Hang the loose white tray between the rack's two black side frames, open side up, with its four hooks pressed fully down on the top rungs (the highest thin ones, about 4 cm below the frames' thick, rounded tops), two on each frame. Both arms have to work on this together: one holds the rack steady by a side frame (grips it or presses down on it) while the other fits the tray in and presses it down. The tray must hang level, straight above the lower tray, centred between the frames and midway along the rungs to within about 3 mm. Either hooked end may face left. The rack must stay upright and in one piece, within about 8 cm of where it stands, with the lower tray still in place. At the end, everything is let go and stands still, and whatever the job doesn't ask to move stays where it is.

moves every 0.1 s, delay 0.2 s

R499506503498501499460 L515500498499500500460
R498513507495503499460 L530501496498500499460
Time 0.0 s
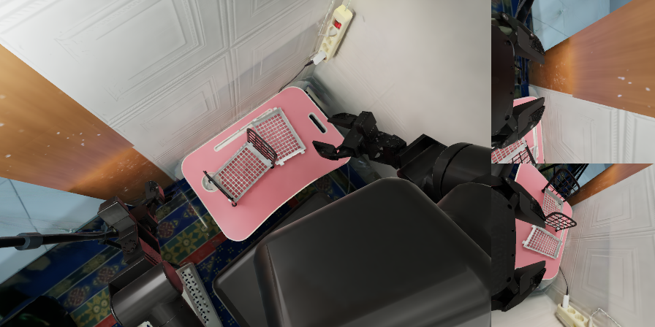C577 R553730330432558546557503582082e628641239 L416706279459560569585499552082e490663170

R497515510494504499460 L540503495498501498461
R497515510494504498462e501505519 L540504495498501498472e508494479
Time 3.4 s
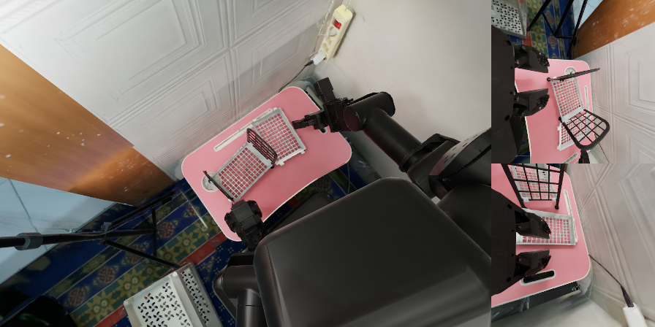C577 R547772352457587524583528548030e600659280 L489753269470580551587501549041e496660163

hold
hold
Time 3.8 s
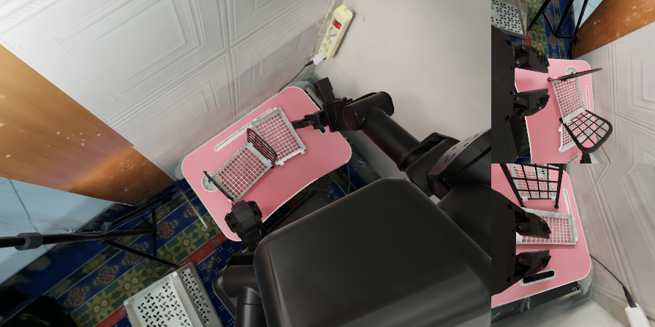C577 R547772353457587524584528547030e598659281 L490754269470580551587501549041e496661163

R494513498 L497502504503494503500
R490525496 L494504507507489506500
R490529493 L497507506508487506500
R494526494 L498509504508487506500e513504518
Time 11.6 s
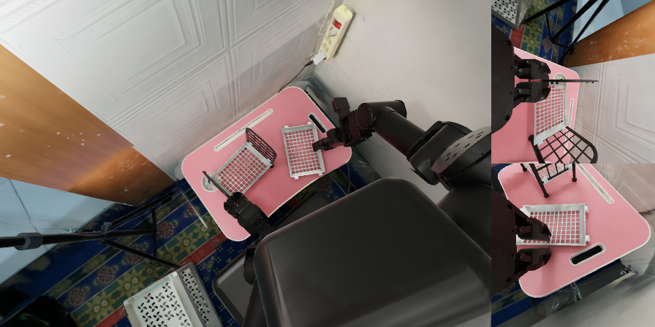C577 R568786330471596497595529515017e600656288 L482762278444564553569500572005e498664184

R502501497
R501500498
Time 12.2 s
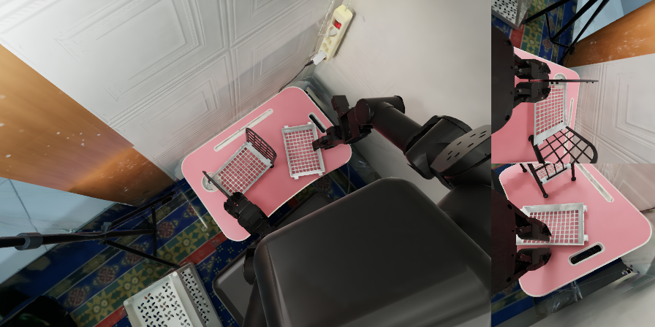C577 R569786330472596496595528515017e599655291 L482762278444564553569500572005e498664184

R500500500500500500483
R500500500500500500483
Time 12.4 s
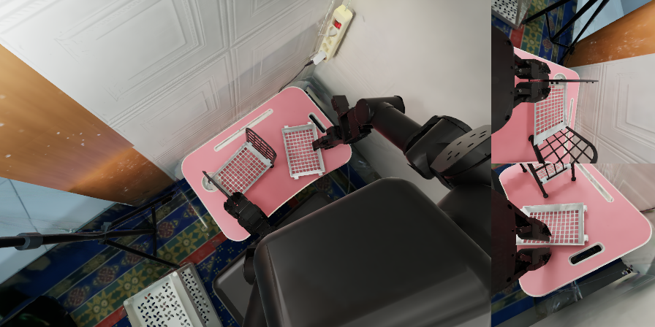C577 R569786330472596496595528515017e599655291 L482762278444564553569500572005e498664184

R500500500500500500488
hold
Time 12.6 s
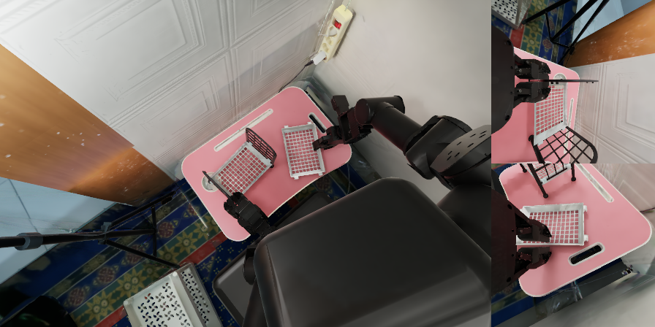C577 R569786330472596496595528515002e599655291 L482762278444564553569500572005e498664184

hold
hold
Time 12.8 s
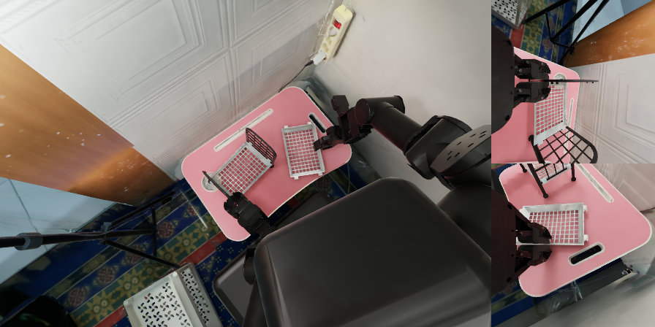C577 R569786330472596496595528515002e599655290 L482762278444564553569500572005e498664184

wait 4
R502491500500501500498
R504482500500502500498
R506470501500504500498
R506462501500505500498
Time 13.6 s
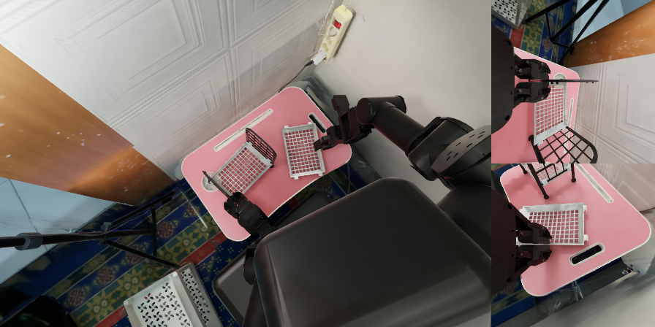C577 R569784329472596495595528513002e601655289 L482762278444564553569500572005e498664184

R508454500501508500498
R510451500502510500498
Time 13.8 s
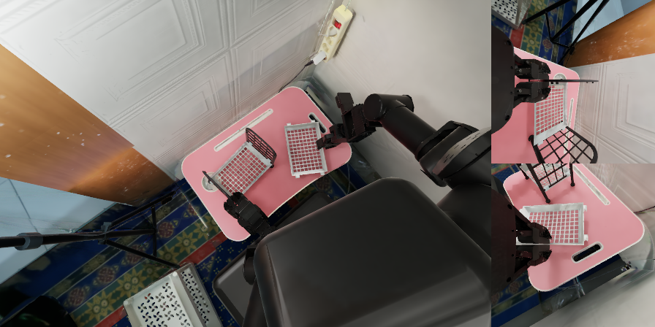C577 R570775329473596496596528509002e609654283 L482762278444564553569500572005e498664184

R506470500501506501498
R503489502
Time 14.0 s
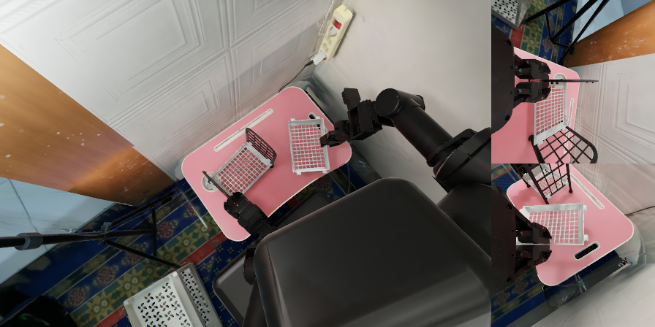C577 R572768328473596497596527504002e613653279 L482762278444564553569500572005e498664184

R499498501
hold
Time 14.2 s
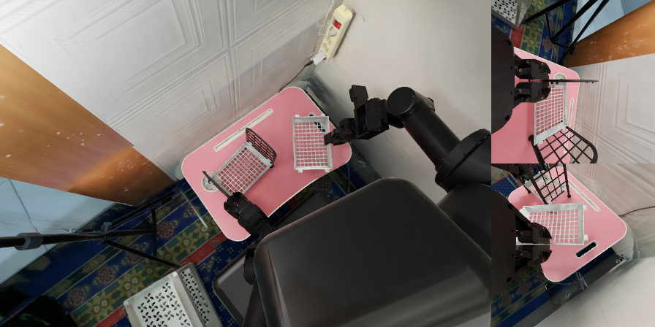C577 R573763328472596499596528501002e616653275 L482762278444564553569500572005e498664184

hold
hold
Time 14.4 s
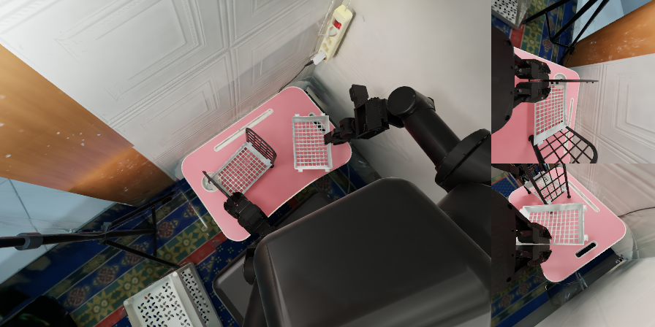C577 R573763329472596499596528501002e616653275 L482762278444564553569500572005e498664184

R500477497500506500498
R500454494500511500498
R496444493501513500498
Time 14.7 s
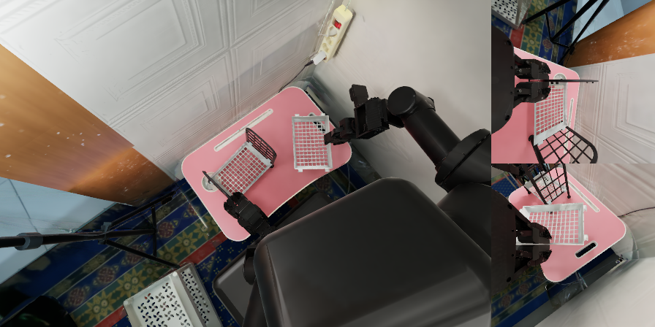C577 R572760328472596499596528498002e616653271 L482762278444564553569500572005e498664184

R492444493502513500498
R481449489502512501498e499499460
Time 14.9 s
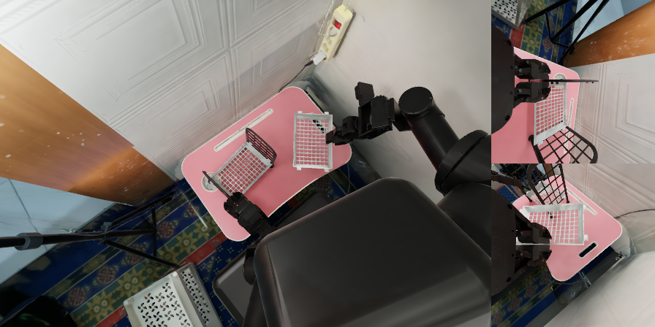C577 R572752326473596501596527491002e616654266 L482762278444564553569500572005e498664184

R476453486502512500498e502495464
R466462480501511500498
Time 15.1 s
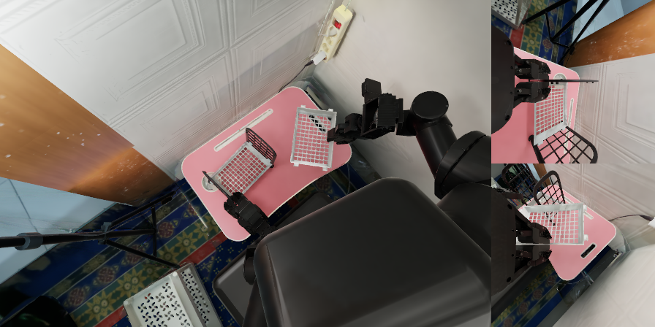C577 R569741324472596504594528482002e615655257 L482762278444564553569500572005e498664184

R456468476500511501498
R456478480500510501498e488500474
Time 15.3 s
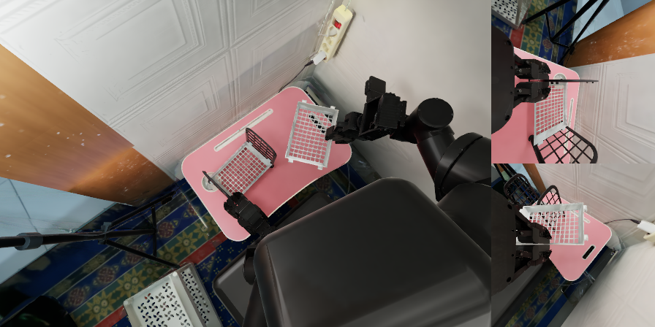C577 R563730320474596508592527472002e613655248 L482762278444564553569500572005e498664184

R460486483500508501498e496497482
R466491482500507500498
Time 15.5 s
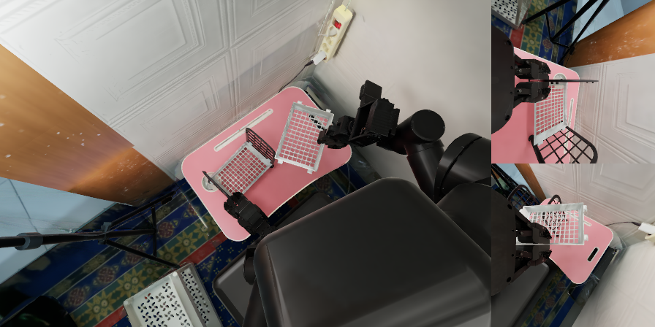C577 R556726317474596509590527466002e610655243 L482762278444564553569500572005e498664184

R475494486500504501498
R474496488499504502498e500499497
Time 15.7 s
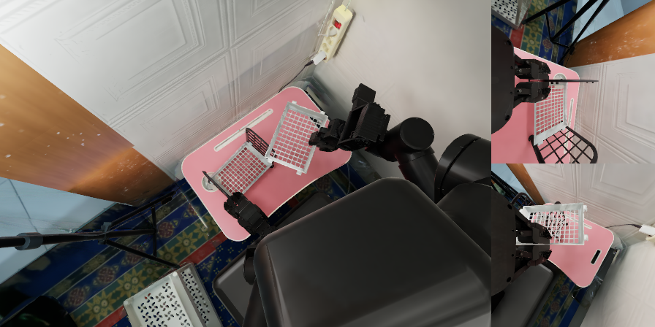C577 R548724313475596511588527460002e608655239 L482762278444564553569500572005e498664184

R472499487497507502498e501499499
R463499481496507503498
